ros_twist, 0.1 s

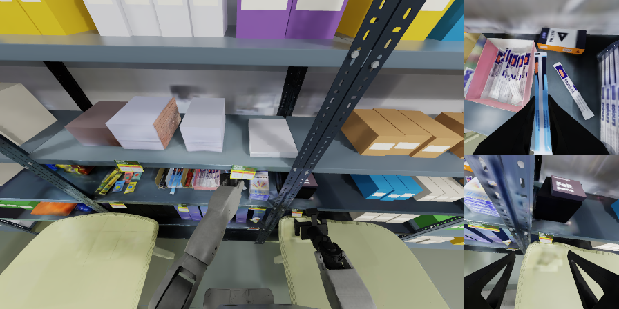R 413 -296 115, 79 -8 -61, 2 -99 16, 89. L 665 80 99, 65 17 -74, 12 -99 -12, 21. Base. Camera 157 60 842, 69 -1 -73, 0 -100 1

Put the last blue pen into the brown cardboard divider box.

right_twist: {linear: {x: 0.000, y: 0.000, z: 0.000}, angular: {x: 0.00, y: 0.00, z: 0.00}}
right_gripper: {position: 0.090}
left_twist: {linear: {x: 0.022, y: 0.121, z: 0.014}, angular: {x: -0.10, y: 0.00, z: -0.04}}
left_gripper: {position: 0.015}
cmd_vel: {linear: {x: 0.000, y: 0.000}, angular: {z: 0.00}}
